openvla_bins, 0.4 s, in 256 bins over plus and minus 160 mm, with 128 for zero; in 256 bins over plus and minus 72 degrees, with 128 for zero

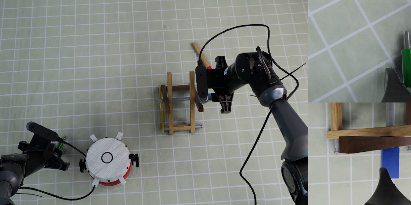R 152 -28 1034, -27 24 93, -7 -97 23, 30. L -276 133 1089, 21 -9 97, 90 40 -16, 27. Camera 1074, 0 -37 -93

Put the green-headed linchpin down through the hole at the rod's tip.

128 128 128 128 128 128 76 128 128 128 128 128 128 0
